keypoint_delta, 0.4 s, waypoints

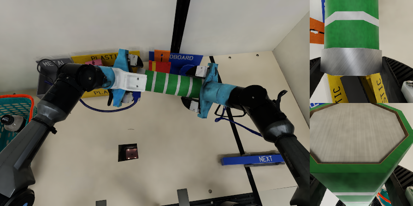R 125 547 313, -49 68 55, -15 56 -82, 68. L -48 527 330, 45 77 46, -16 57 -80, 74. Camera 706, 2 91 42, 100 -2 0

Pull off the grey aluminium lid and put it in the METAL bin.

R502501501497523468509480531 L465492503504478537491524471
